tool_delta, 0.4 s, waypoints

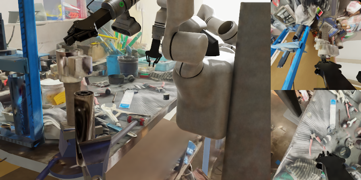R 87 312 1469, -18 98 1, -98 -18 4, 17. L -170 92 730, -67 49 -56, 70 16 -70, 8. Camera 429, 0 30 96, 100 0 0

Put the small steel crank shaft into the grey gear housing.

R500500500500500500501 L500500500500500500517
